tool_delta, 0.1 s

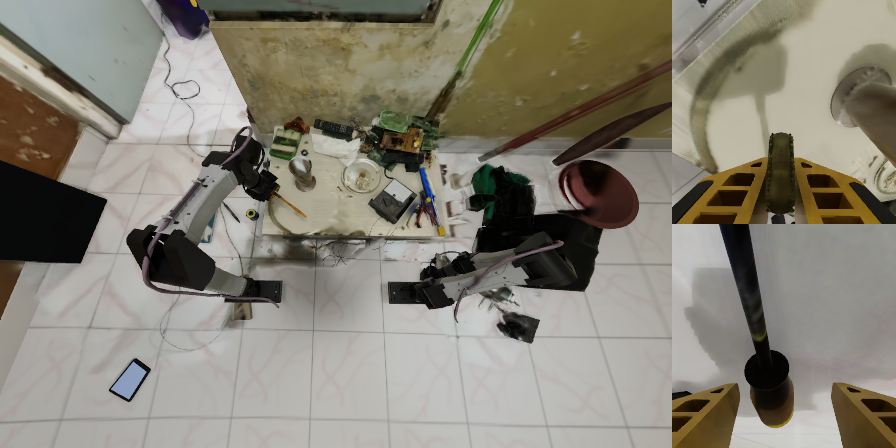R 433 917 -32, -19 93 -32, 93 6 -37, 56. L -232 638 294, 16 98 15, 59 -21 78, 11. Camera 943, 0 97 26, 100 0 0

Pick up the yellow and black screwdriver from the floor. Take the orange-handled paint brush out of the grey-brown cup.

R493496505500497498501 L489459562518475467489
